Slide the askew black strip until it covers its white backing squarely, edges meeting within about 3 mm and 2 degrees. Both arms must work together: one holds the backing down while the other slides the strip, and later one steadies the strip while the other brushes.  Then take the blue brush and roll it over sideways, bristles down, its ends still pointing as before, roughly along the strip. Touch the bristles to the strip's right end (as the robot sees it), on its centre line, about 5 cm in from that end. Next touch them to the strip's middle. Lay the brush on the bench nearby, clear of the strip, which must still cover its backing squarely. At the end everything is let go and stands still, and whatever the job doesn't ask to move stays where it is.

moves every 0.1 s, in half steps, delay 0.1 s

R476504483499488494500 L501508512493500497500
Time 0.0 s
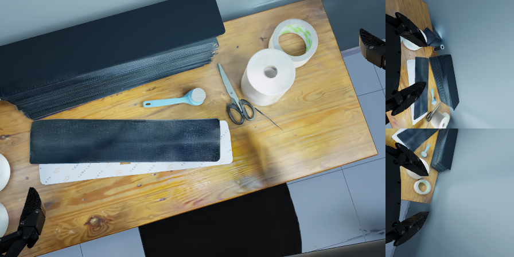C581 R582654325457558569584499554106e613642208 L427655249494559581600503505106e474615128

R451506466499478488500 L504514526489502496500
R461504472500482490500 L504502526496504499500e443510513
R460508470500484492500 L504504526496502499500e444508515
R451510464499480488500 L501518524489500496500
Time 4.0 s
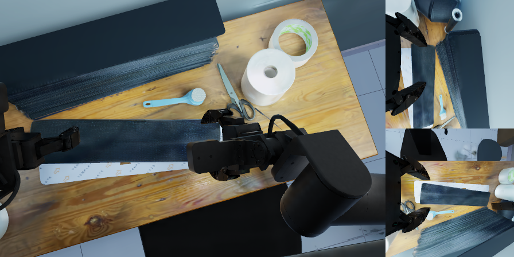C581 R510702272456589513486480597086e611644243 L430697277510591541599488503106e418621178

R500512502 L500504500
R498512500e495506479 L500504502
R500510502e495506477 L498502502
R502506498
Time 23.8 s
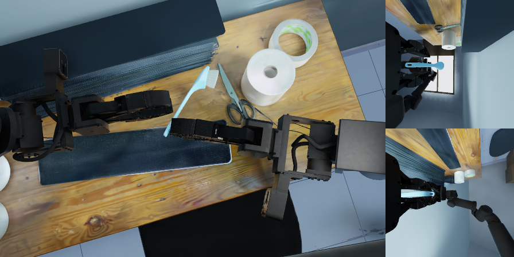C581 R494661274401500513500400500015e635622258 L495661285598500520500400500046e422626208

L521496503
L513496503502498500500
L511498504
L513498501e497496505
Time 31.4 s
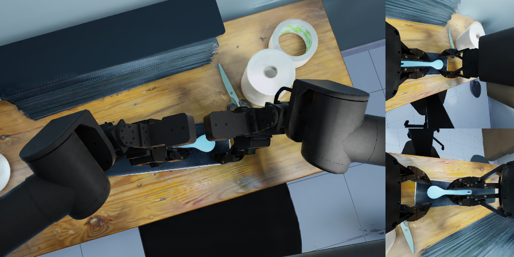C581 R515718275452587492484500599059e619635257 L500706272549587508516499401014e418621207

L500512500
R500504498 L502512498
L502512498
L500514500
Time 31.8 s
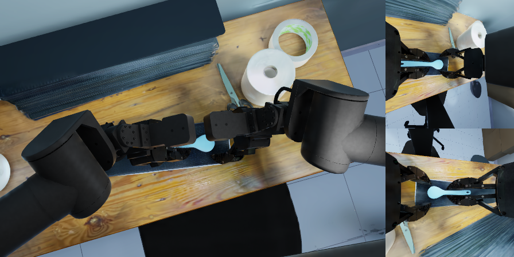C581 R514718275452587492484500599059e619635257 L500708272549587508516500401014e418621208

L500512500
L500506498
L498504498
L498504498
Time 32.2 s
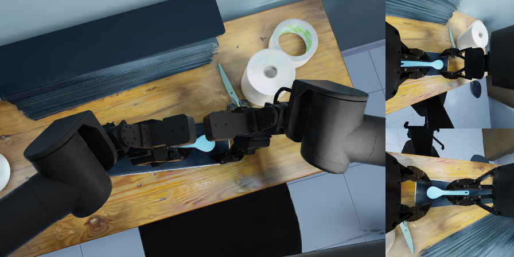C581 R514718275452587492484500599059e619635257 L500709272550586508516500401014e419622208

L498504498
L498504498
L500504498
L500504498
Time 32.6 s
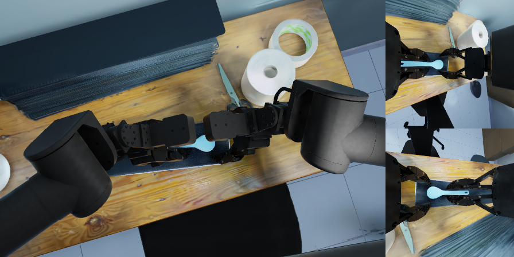C581 R514718275452587492484500599059e619635257 L500710272550586508516500401014e419622208

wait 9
L500504498
L500506498
L500506498
L500504498
L500504498
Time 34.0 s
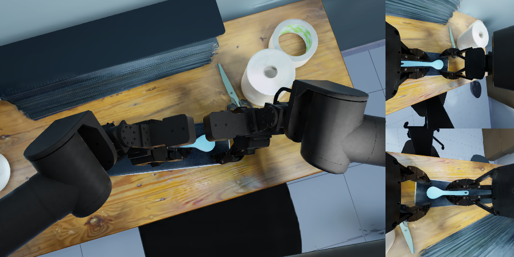C581 R514718275452587492484500599059e619635257 L500710272550586508516500401014e418621207

L500504498
L500504498
L500504498
L500504498
L500504498
L500504498
L500504498
L500504498
L500504498
L499502496
L499482496
L500464498
L473462498
L443466501
L440480499
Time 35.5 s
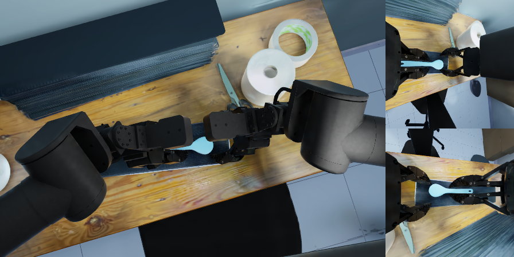C581 R514718275452587492484500599060e619635257 L496706270550587507516499401014e416619206

L444484498
L439488495502502502490
L427492496
L430494497
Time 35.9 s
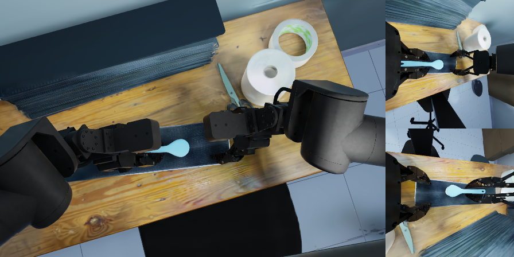C581 R514718275452587492484500599060e619635257 L484704268549587507516499401014e411612200

L426496498e487478468
L429498495498498502490e490482472
L435504494
L444504498
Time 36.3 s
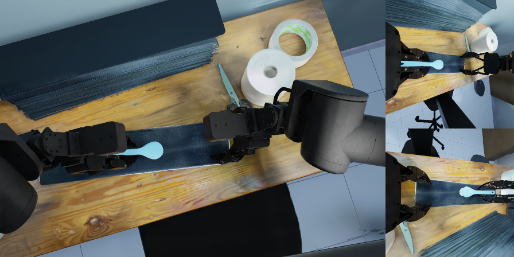C581 R514718275452587492484500599060e619635257 L470704267548588507516499401014e408607194

L450504497
L467500499
L475504499
L480506500
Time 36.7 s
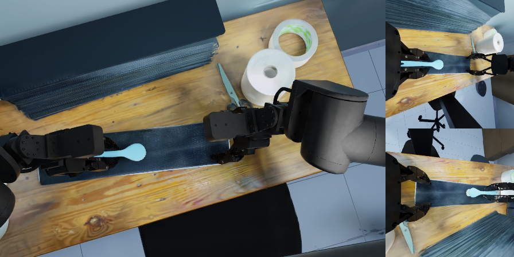C581 R514718275452587492484500599060e619635257 L461706266547588507516499401014e407605192

L480506500500500502490
L484504502
L492502502
L496504501
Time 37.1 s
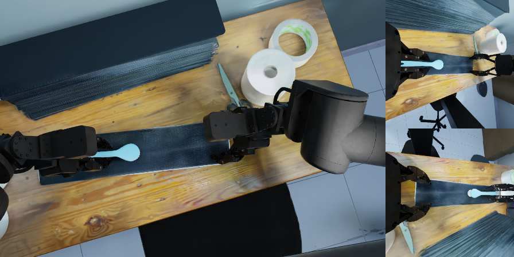C581 R514718275452587492484500599060e619635257 L457708266547588507516500401014e407605192

L500506500
L500506502
L503506503
L503508503
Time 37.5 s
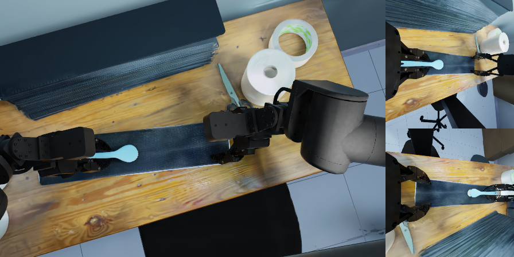C581 R514718275452587492484500599060e619635257 L456709265547588507516499401014e407605192

L503508503
L502506502
L504504499
L504502499
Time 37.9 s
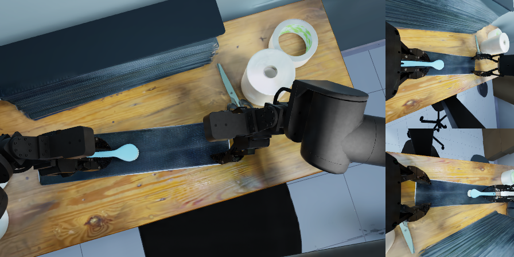C581 R514718275452587492484500599060e619635257 L456710266547588507516500401014e407606192

L504502499
L504502499
L504502499
L504502499
L504502499
L504502499
L504502499
L504502499
L504502499
L504502499
L504482499
L504462499
L511456475502500489490
L515458456505500478490
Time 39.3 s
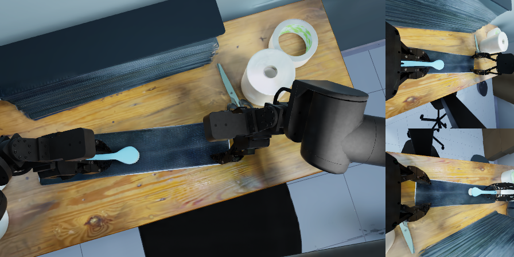C581 R514718275452587492484500599060e619635257 L457707264548588507516499401014e406604190

L509476457502500483490
L507494451503500485490
L517502441504500481490
L511510432500500482490
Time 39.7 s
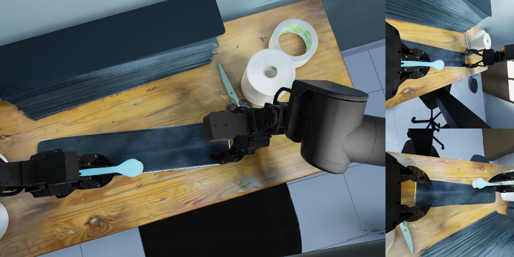C581 R514718275452587492484500599060e619635257 L460703255559580510516501401014e405598184

L512516442502500481490
L510518453502500481490
L507520459500498484490
L506514474501498487490
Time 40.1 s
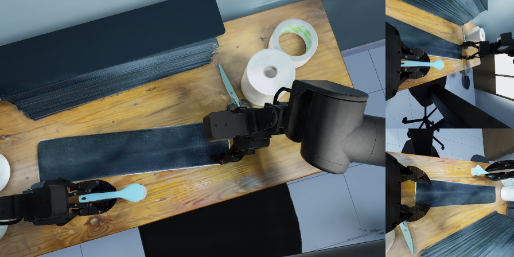C581 R514718275452587492484500599060e619635257 L462706243569572511516500401014e405598181

L504514483502500491490
L505514493502500491490
L505514495501500494490
L503512495501500496490
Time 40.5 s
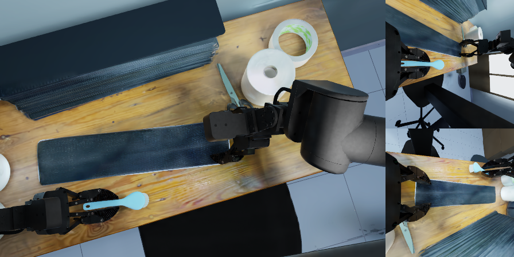C581 R514718275452587492484500599060e619635257 L463710239573567512516500401014e407602181

L503508497
L502508500e507516496
L503506503e507516496
L501506506
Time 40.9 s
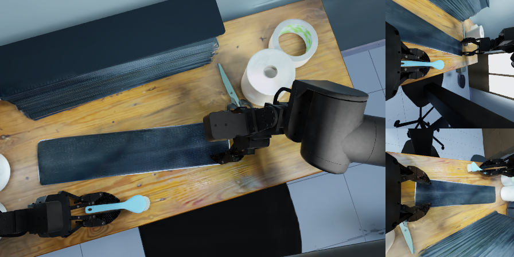C581 R514718275452587492484500599060e619635257 L463712238574566511516499401014e408605181

L501502506
L501500506
L502498508
L501498506
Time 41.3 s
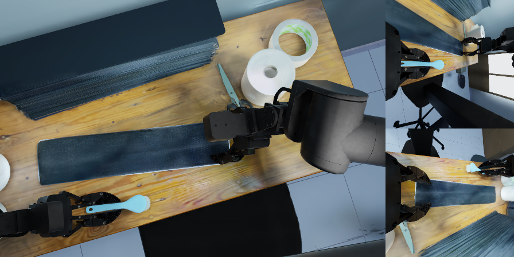C581 R514718275452587492484500599060e619635257 L463714238574566512516499401014e408606181

L501496506
L501496506
L501496506
L501496506
L501496506
L501498504
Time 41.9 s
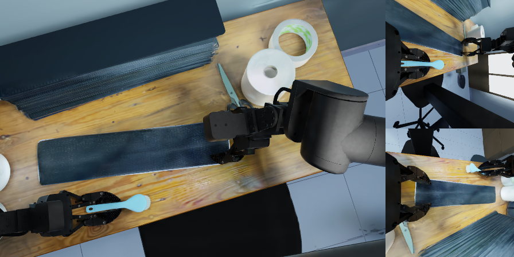C581 R514718275452587492484500599060e619635257 L463714238574566512516499401014e409606181

hold
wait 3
R502474500
R502446500
R498434502 L500498500500500498514
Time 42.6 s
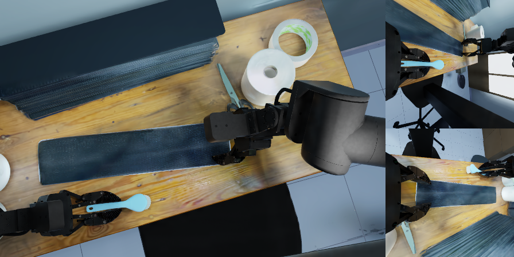C581 R515716274453588491484501599060e619635257 L463714238574566512516499401014e409607181

R494434510 L500498500500500498511
R500438508 L498500502500500500525
R502438508 L500500502500500500519
R506442509 L500490500500500500513
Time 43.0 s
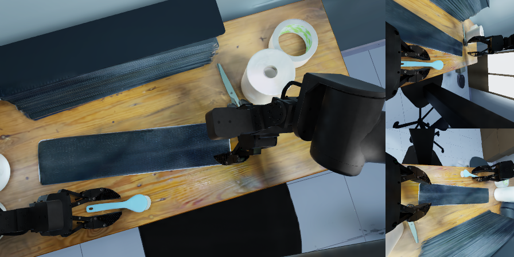C581 R516705274453588491484501599060e621633259 L463713238575565512516499401032e408606181

R508444508 L500478498
R510450510500502502517 L498460498
R512452510502502502517 L498446500
R514460509502500502527 L494434501
